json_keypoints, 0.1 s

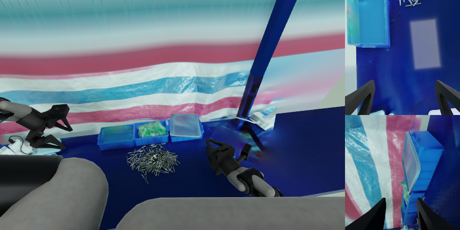R 419 -73 98, 88 44 -18, -15 -9 -98, 37. L 416 426 150, 5 -46 -88, -99 -11 0, 73. Base. Camera 63 62 618, 70 0 -71, -1 -100 0
{"right": {"points": [313.4, -125.3, 118.9, 423.6, -70.3, 125.7, 415.0, -75.6, 69.6]}, "left": {"points": [410.2, 481.6, 255.7, 370.1, 420.7, 149.7, 462.7, 431.0, 149.7]}, "base": [0.0, 0.0, 0.000]}

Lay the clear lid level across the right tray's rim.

{"done": true}
